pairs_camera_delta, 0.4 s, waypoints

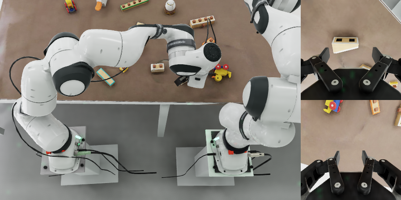R 462 -323 1129, 0 37 93, -33 -88 35, 55. L 167 -104 1211, -13 17 98, -81 55 -20, 87. Camera 1153, 0 -36 -93

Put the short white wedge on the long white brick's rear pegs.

R: position x=+0 y=-2 z=+1 rotation rx=+0.3 ry=+0.0 rz=-0.1 grip=+1 | L: position x=+12 y=-3 z=+10 rotation rx=+1.1 ry=-1.1 rz=+0.9 grip=+1
